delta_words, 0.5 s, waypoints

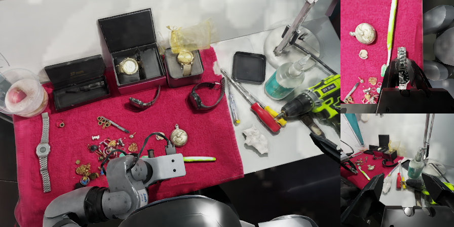R 330 536 139, -66 28 70, 74 7 67, 80. L -23 668 49, 37 93 6, 17 0 -99, 18. Camera 699, 0 96 29, 100 0 0

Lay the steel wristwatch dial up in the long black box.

L left 36 up 76 away 31 tipaway 6 cw 1 tipright 1 close 14
